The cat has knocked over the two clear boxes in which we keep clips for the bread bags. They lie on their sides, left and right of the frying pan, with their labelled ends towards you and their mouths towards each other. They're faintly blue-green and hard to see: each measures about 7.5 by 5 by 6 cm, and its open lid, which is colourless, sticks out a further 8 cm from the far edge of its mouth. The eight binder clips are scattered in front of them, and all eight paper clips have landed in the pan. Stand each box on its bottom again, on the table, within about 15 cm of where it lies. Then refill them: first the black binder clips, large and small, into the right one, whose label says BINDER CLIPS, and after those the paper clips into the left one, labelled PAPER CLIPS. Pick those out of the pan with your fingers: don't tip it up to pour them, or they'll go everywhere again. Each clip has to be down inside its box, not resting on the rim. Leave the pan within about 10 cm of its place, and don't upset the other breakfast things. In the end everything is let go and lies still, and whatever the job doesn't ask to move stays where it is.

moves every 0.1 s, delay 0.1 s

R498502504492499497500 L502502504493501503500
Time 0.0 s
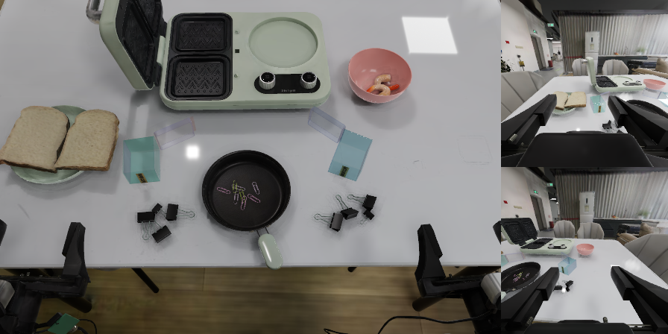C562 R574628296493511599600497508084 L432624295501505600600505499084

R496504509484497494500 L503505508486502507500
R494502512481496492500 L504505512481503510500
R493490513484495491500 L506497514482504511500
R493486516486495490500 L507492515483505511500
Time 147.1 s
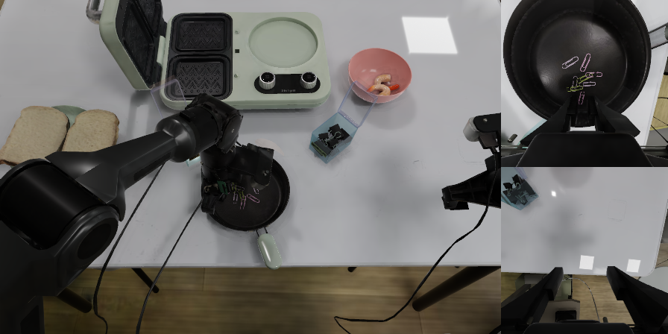C562 R589639312506597522599492510070 L488670328498600498481498402013

L500502501
L500504500
L500507500
L500509500
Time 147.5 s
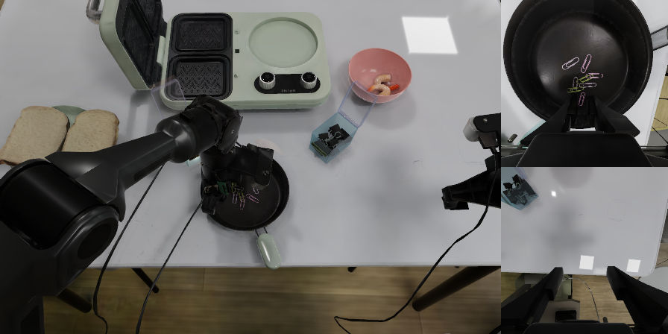C562 R589639312506597522599492510070 L488671328499600498481498402013

L498509499
L497510497
L497510497
L497510497
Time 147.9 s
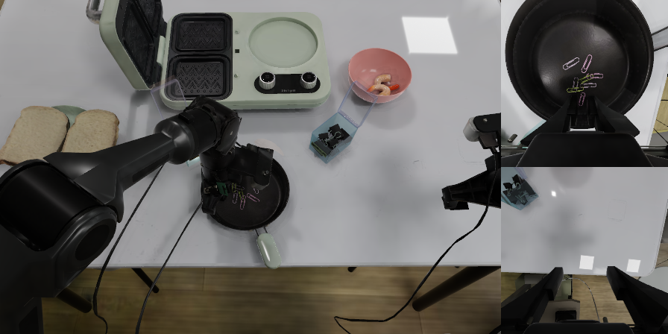C562 R589639312506597522599492510070 L488671329500600500481500402013

L497510497498500501492
L497510497498500501492
L497510496
L496510495497500502500
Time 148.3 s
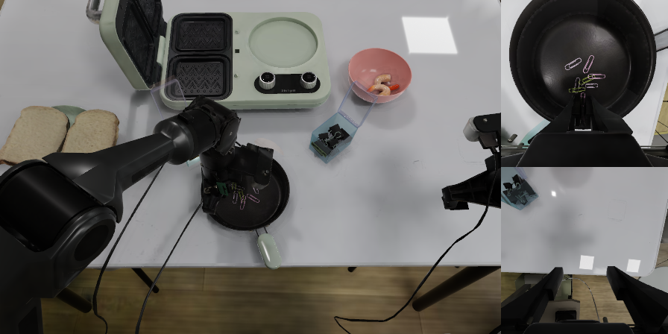C562 R589639312506597522599492510070 L488671329501600501481501402003

L496510495497500502500
L496509495497500502500
L496510495497500502500
L496510495497500502500
L497510495497500502500
L497510495497500502500
L496509495497500502500
L496509495497500502500
L496510495497500502500
L497510495497500502500
L497487495499499502500
L496465495500498503500
L494456500505492503500
L495450507511488503500
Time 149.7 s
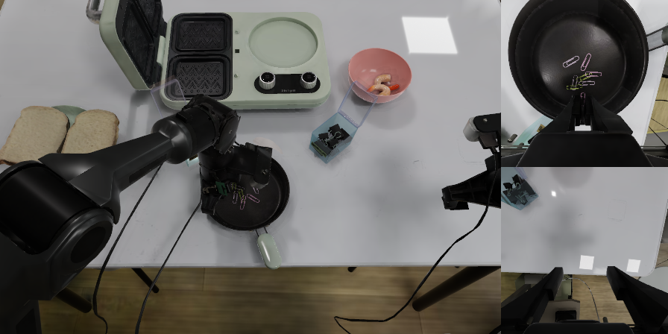C562 R589639312506597522599492510070 L487665328498600500486500401003

L493457516515484502500
L489466521515482502500
L485472526514480502500
L484474529514480502500
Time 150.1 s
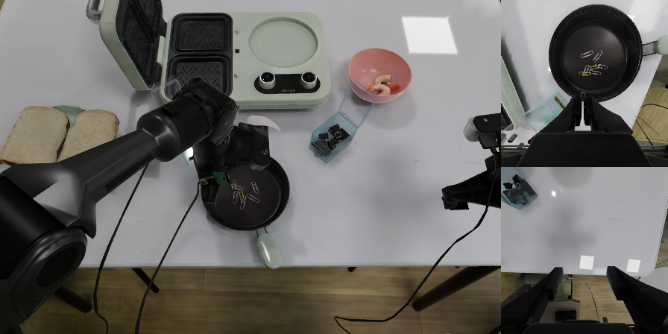C562 R589639312506597522599492510070 L484656332495599513505513401003

L483475532515480502500
L481476533515480502500
L481480532514480502500
L482484530513482502500
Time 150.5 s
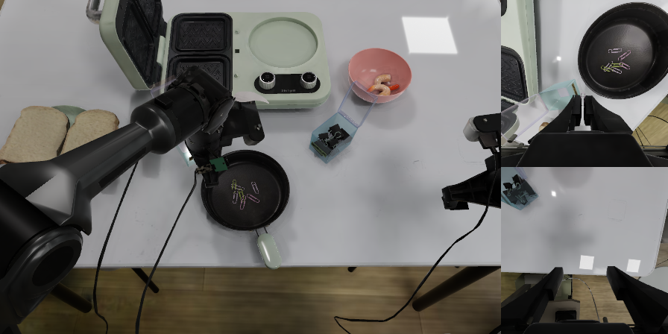C562 R589639312506597522599492510070 L479651340489597523527525407003

L484487526511486502500
L486492523509488502500
L489494521508489503500
L491494519508490503500
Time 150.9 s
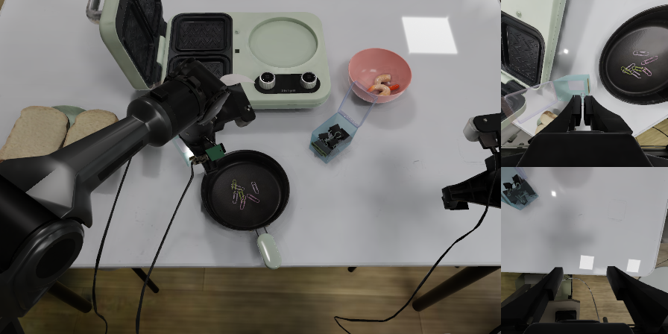C562 R589639312506597522599492510070 L475651344483595527541531415003

L492493517508492503500
L492492516507493503500
L492492516506496502500
L492492516505499502500
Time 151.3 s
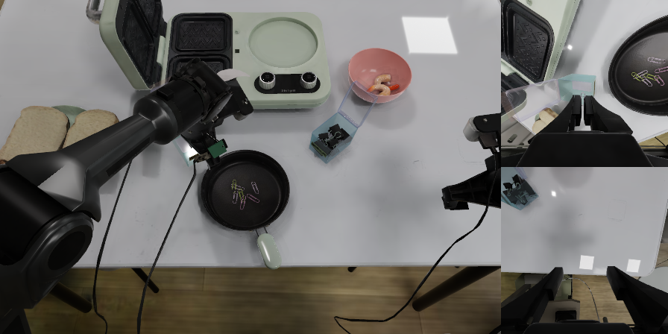C562 R589639312506597522599492510070 L474652347480594528548534420003

L492492515505500502500
L494490513505501502500
L496489512505501502500
L497489512505502502500
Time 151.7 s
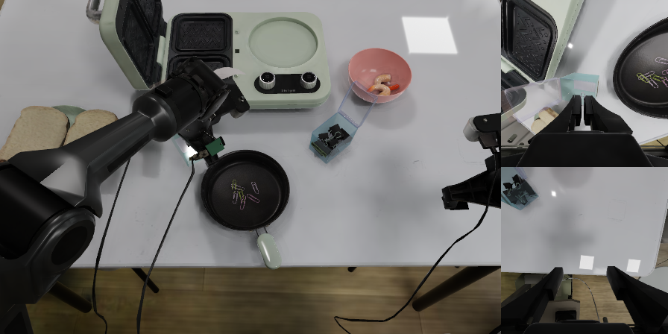C562 R589639312506597522599492510070 L473653348479594527549534420003

L497489512505502502500
L497489511505502502500
L497491509504501502500
L499494506503501501500
L500496503
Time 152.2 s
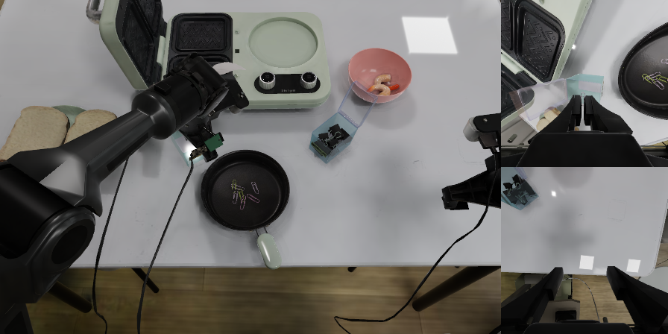C562 R589639312506597522599492510070 L472651350478592531548538421003

L500498501
hold
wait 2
L499506502
L497513503500499500500
